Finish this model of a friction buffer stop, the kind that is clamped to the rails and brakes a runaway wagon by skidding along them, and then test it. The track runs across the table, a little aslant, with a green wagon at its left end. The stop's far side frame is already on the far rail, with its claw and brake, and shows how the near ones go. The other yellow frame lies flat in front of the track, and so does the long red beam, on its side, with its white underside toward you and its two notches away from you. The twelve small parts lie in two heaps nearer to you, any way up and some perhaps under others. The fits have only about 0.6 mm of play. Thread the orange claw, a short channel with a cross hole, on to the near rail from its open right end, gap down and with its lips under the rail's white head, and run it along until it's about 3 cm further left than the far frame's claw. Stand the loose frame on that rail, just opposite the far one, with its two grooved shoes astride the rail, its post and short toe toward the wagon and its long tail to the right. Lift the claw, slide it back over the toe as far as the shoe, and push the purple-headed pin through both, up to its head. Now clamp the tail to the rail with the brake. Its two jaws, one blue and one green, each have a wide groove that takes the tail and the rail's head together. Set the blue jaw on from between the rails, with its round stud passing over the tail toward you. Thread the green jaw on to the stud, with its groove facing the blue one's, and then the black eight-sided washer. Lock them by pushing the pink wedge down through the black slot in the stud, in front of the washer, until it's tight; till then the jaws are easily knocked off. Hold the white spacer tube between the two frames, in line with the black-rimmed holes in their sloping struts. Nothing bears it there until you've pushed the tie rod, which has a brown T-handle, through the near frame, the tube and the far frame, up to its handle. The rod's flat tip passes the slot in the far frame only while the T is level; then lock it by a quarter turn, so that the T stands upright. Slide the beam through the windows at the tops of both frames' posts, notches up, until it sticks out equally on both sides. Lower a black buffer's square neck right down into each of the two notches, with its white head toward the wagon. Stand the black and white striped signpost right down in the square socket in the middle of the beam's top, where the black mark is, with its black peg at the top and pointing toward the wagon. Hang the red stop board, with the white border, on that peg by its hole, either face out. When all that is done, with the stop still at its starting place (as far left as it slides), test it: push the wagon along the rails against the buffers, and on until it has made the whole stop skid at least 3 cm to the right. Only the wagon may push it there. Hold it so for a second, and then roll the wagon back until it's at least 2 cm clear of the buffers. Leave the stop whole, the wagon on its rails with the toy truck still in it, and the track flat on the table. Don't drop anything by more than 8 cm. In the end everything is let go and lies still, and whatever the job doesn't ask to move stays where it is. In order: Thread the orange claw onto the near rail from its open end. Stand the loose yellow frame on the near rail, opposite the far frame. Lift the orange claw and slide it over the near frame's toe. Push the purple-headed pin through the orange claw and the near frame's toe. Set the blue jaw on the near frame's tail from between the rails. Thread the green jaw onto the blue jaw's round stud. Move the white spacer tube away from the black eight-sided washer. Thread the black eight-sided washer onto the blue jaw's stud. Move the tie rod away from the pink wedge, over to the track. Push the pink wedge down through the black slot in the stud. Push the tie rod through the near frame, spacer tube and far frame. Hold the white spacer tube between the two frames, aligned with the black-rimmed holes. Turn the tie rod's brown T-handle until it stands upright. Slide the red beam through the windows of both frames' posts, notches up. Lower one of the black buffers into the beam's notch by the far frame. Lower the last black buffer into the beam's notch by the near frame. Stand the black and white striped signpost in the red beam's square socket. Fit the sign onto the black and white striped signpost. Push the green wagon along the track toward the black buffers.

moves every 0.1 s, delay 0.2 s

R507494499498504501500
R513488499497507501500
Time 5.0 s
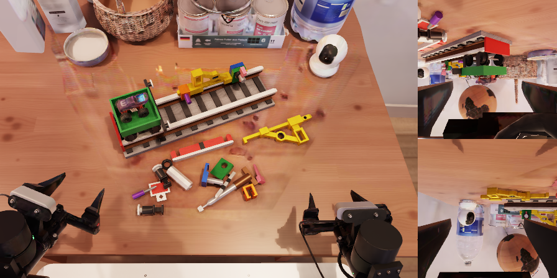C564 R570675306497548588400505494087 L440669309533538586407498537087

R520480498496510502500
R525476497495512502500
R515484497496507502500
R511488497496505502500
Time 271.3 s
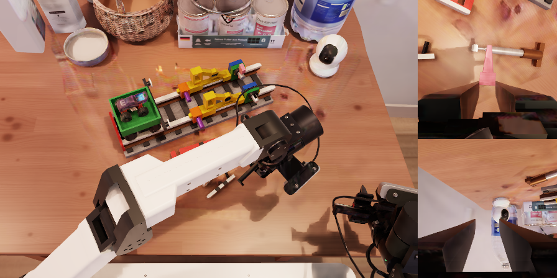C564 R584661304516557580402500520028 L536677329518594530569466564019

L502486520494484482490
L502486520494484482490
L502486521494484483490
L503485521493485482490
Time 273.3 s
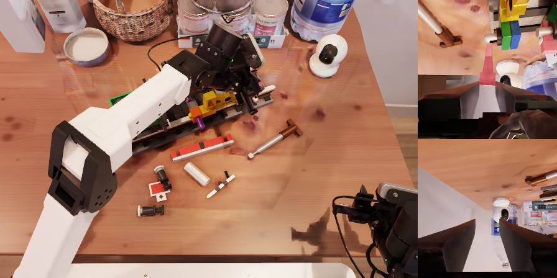C564 R584661304516557580402500520028 L533664367571564530466493594019

L503497506499497493490
L503499505500499495490
L503500504500499496490
L502501504500499497490
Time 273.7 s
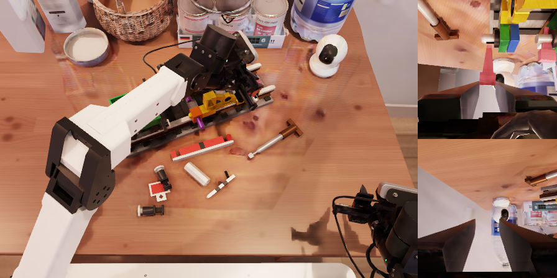C564 R584661304516557580402500520028 L533665369574560531461501592019

L502499503
L502497502
L502496501
L502496501
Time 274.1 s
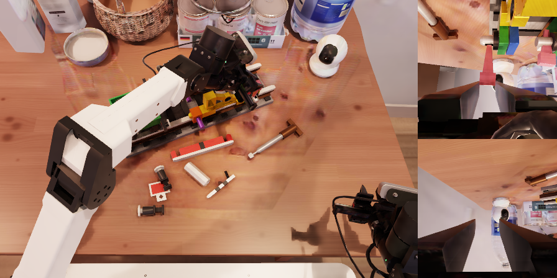C564 R584661304516557580402500520028 L533666370575559531460503592019

L502496502
L502496501
L501497501
L501498500
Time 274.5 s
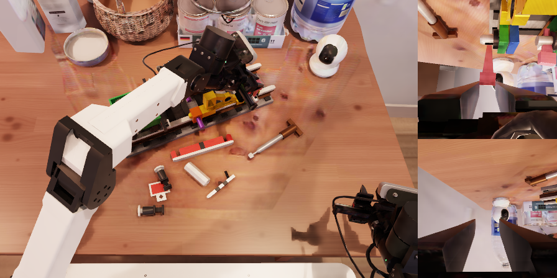C564 R584661304516557580402500520028 L534666370575558531460503592019

hold
hold
hold
hold
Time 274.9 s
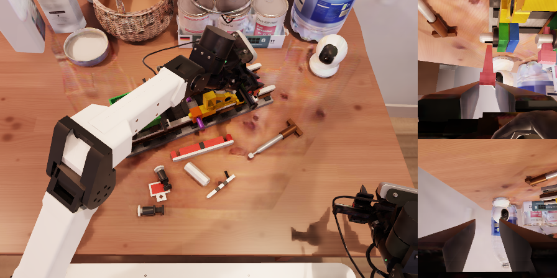C564 R584661304516557580402500520028 L534665370575558532460503591019

L500502500
L500505499498501501490
L500506499
L500507499
L499508500
L499508500
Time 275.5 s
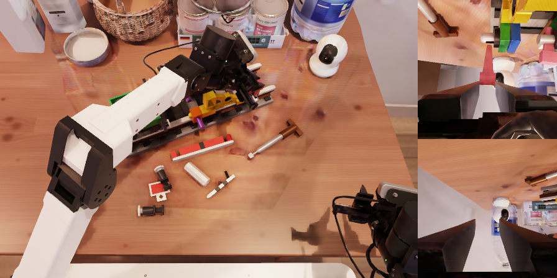C564 R584661304516557580402500520028 L534666370576558531460503592019

L499507500
L500505500
L501504500
L503504499
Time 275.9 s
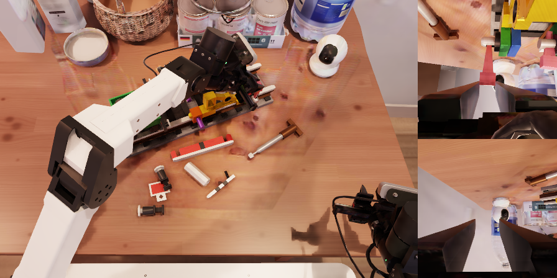C564 R584661304516557580402500520028 L534667370575558530460504592019

L503504500
L502503501
L502504501
L501504501
L499505501
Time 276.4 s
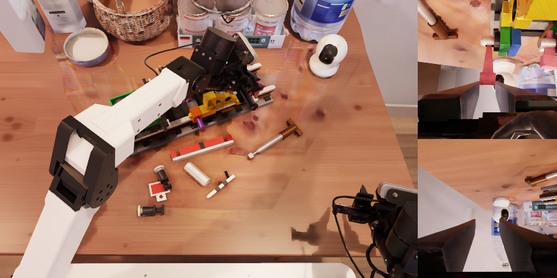C564 R584661304516557580402500520028 L535667370576558530460504592019

L497506501
L497506501
L498505500
L499505500
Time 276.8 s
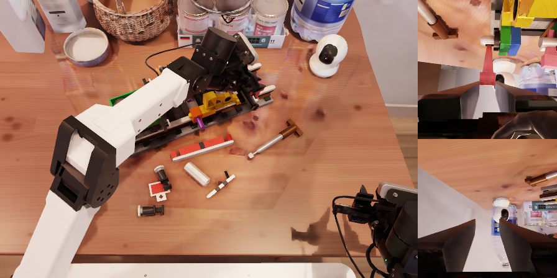C564 R584661304516557580402500520028 L535667370576558530461504592019

L499505500
L499505500
L498505500
L499505500
L499504500
L499504500
L499504500
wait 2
